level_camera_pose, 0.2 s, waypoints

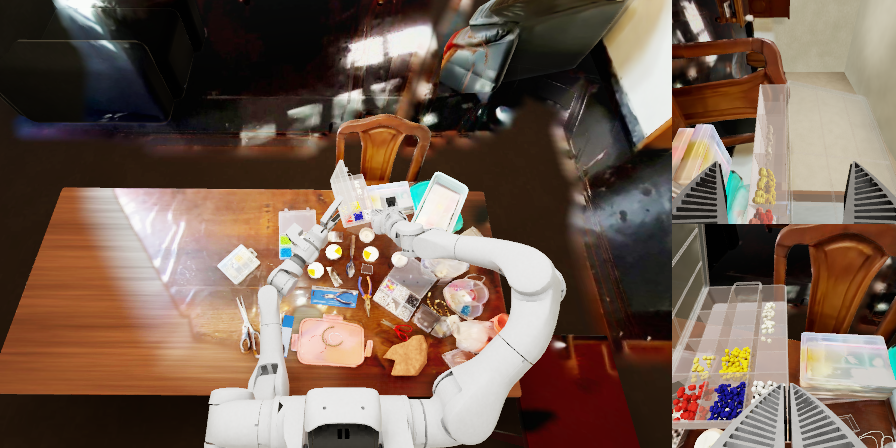R 153 1167 595, -19 76 63, 97 3 25, 3. L 26 1166 612, 57 0 82, 0 -100 0, 119. Camera 1415, 1 91 42, 100 -1 0
R538792399481576563597503525003 L507792403557500582500400500119

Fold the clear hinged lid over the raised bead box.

R538792399482576562597503525000 L509793405557500582500400500110
